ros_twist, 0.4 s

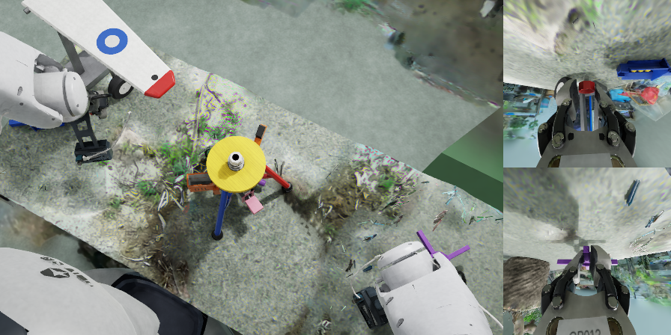R 431 -439 48, 31 -22 -93, 58 81 0, 9. L 420 317 55, 31 24 -92, -61 79 0, 28. Camera 176 -213 956, 30 17 -94, 48 -88 0

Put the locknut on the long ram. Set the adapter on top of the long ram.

right_twist: {linear: {x: -0.008, y: 0.100, z: 0.168}, angular: {x: 0.02, y: 0.01, z: 0.57}}
right_gripper: {position: 0.000}
left_twist: {linear: {x: -0.011, y: -0.047, z: 0.076}, angular: {x: -0.62, y: 0.12, z: 0.38}}
left_gripper: {position: 0.000}
